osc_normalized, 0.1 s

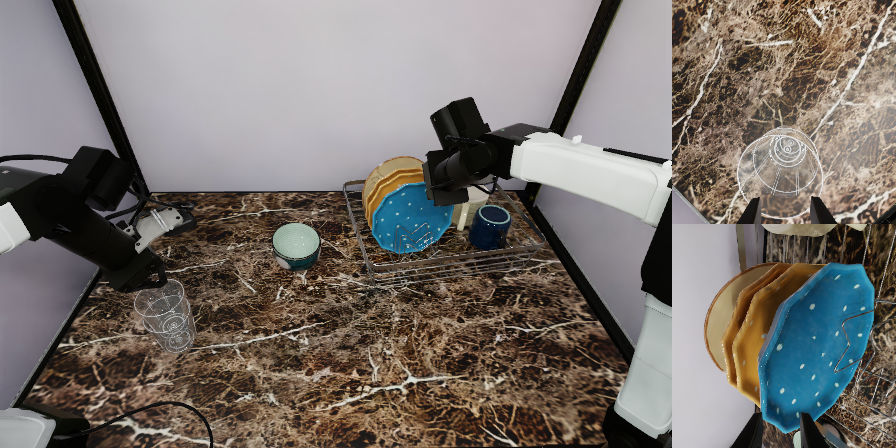R 457 -185 223, 68 11 -72, -71 -13 -69, 24. L 240 312 200, 34 -18 -92, -72 -68 -13, 31. Camera -179 20 667, 76 -1 -65, -1 -100 0

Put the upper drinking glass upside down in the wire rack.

[-0.001, -0.001, 0.003, 0.000, 0.000, 0.000, 0.49, -0.019, 0.004, 0.006, 0.008, 0.020, 0.002, 0.31]
